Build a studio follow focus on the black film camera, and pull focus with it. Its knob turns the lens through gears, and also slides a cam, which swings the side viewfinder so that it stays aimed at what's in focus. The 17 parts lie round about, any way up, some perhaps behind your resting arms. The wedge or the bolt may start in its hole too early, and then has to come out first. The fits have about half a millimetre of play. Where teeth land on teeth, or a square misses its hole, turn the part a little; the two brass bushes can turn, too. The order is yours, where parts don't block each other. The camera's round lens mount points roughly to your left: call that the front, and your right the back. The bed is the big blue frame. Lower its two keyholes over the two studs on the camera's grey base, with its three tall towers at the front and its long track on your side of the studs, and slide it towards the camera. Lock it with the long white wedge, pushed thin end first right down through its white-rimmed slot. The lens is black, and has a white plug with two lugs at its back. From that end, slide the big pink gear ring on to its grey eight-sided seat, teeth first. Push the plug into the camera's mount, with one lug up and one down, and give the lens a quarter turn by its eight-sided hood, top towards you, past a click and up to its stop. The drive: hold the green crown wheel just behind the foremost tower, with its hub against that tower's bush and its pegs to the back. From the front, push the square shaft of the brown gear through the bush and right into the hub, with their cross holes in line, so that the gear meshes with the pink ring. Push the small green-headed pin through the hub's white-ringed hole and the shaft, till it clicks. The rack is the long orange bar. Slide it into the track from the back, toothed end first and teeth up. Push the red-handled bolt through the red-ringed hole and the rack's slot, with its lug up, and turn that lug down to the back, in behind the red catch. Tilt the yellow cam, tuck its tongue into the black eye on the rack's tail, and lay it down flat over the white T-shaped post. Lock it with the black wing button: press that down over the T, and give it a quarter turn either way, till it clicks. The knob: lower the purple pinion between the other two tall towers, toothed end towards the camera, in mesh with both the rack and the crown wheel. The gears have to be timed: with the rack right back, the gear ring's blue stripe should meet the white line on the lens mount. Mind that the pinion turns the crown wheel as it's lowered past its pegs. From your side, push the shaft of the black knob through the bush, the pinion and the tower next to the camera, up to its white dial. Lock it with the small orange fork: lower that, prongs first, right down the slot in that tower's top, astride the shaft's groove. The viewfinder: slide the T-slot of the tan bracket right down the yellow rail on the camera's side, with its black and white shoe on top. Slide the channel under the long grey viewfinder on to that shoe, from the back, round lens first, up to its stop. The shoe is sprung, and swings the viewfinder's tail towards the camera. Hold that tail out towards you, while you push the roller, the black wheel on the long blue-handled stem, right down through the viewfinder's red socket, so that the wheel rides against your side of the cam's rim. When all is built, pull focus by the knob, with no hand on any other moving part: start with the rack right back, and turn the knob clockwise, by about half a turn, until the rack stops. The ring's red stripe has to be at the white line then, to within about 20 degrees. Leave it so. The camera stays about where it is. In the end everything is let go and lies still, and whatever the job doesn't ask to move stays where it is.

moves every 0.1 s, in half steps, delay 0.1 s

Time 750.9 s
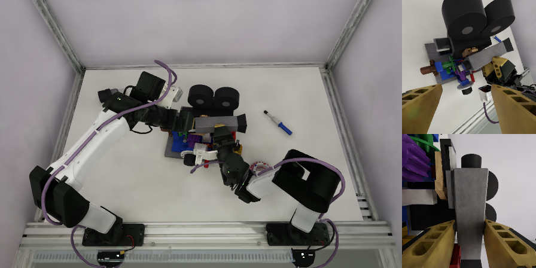C561 R514702370485500599499400500040 L483692363549581533585463464080

R501504502
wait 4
R498504501
R496506501
R490506499499500496490
R487508499
R482510498
R477510498
